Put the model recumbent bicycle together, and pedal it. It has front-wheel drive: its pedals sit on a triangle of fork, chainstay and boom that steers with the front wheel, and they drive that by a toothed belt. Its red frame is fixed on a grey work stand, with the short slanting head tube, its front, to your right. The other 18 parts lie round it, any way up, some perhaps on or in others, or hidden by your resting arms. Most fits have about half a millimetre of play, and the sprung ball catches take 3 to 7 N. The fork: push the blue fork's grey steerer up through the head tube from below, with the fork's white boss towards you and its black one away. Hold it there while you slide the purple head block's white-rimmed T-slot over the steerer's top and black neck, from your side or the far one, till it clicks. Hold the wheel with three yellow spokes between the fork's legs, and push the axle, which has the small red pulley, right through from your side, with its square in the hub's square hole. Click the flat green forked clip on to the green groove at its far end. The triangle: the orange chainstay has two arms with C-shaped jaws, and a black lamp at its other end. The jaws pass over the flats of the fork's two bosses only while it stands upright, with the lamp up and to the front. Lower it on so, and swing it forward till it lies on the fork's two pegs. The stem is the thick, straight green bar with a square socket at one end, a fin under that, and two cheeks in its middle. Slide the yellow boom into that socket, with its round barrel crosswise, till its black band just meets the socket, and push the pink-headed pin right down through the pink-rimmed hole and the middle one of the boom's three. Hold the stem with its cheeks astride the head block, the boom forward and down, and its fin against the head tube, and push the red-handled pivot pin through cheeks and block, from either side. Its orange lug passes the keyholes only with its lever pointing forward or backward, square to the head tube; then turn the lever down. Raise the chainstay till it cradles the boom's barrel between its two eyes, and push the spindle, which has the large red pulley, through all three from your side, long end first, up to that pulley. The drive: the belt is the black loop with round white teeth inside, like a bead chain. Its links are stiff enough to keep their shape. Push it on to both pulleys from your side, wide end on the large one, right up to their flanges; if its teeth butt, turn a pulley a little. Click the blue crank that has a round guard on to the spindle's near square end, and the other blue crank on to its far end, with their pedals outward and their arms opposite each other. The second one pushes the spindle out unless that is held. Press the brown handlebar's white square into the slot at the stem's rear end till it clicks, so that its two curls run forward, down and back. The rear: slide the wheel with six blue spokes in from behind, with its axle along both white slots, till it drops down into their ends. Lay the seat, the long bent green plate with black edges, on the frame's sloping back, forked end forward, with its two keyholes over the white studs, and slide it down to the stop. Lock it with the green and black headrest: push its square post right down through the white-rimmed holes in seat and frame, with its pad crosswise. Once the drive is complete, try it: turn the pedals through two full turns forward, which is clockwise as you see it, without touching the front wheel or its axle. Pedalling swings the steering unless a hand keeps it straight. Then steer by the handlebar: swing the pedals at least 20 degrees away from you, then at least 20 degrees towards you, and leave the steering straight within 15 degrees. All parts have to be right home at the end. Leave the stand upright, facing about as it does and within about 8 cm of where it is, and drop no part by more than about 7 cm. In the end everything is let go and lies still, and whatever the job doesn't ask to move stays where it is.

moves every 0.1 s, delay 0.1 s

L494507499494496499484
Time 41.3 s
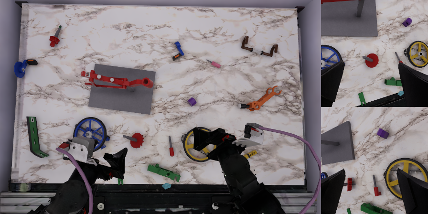C585 R538667246487560579583549476089 L466652238532553578594472481088

L487514498489492498484
L482520498484489497471
L480521497482487495482
L482520495481487494471
L483517493481487493483
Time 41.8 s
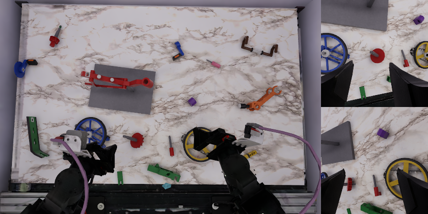C585 R538667246487560579583549476089 L459660238523565572595469498052

L484515493481487493484
L484514494482487493495
L485511495482487492500
L485511495483487492500
L485511494483487492500
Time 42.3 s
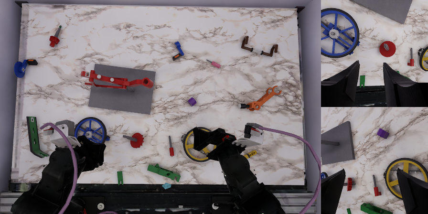C585 R538667246487560579583549476089 L451668237514580558591467524036

L486511494483487492500
L486511494482487493500
L486511495482488493500
L486511495482488493500
L485511494483488493500
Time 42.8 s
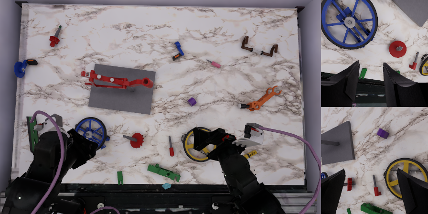C585 R538667246487560579583549476089 L443676235510591540583470547036

L486510494483487493500
L486510494483487493500
L486510495483487493500
L486511495482487493500
L485511494482487493500
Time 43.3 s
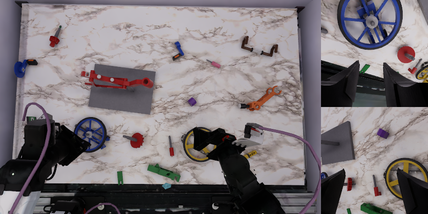C585 R538667246487560579583549476089 L435683233510597521571479567036

L486510494482487493500
L486509493483487493500
L488507494484488493500
L492504495487491495500
L495502495489492495500
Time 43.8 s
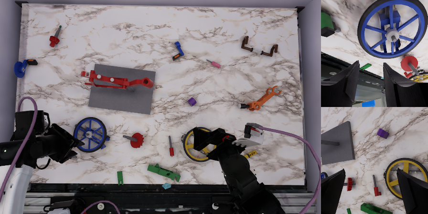C585 R538667246487560579583549476089 L429690232513599502558490581036

L496500496491494496500
L496499496491494496500
L497497497493495497500
L498497497493495497500
L498498496493495496500
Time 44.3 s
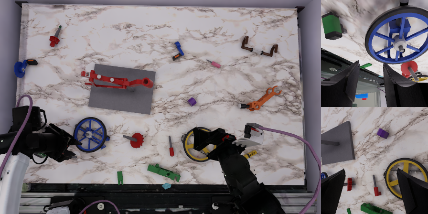C585 R538667246487560579583549476089 L427692232515599496554495584036

L496499496492494496500
L497499496492494496500
L499496497494496497500
L502493498496498498500
L503492498497498498500
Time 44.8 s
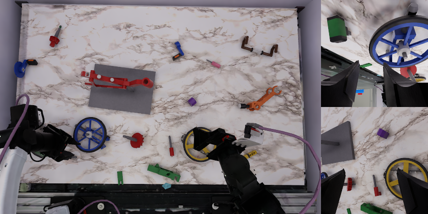C585 R538667246487560579583549476089 L425694231517598491550499587036

L503492498497498498500
L503493497497499498500
L502494498498499498500
L502497497
L501499497
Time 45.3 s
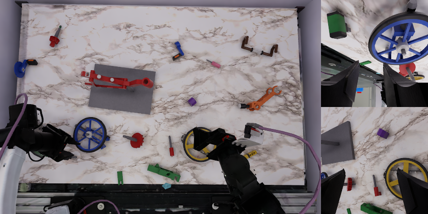C585 R538667246487560579583549476089 L425692231518598490549500587036

hold
hold
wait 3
L501510501
L502517502501501501500
L503522502
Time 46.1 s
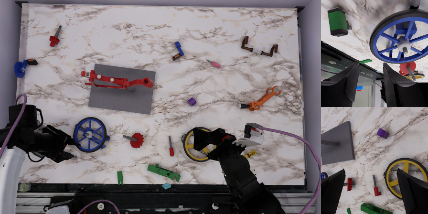C585 R538667246487560579583549476089 L425693231519598489548500588036

L504525499
L504523499
L504520499
L504517500
L504515499
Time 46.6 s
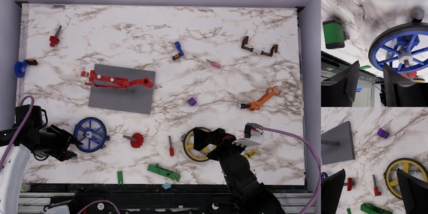C585 R538667246487560579583549476089 L426699231519598489548500588036

L504515498
L504515497
L504514497
L504511498
L503509498
